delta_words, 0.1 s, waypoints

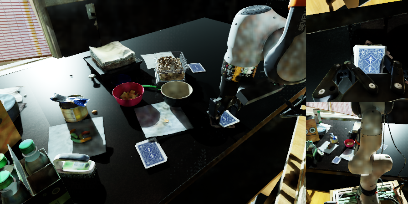R 227 468 515, 0 100 0, -90 0 -45, 69. Camera 480, -2 61 80, 100 3 0

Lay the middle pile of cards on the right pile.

R left 1 up 3 near 1 ccw 1 close 23
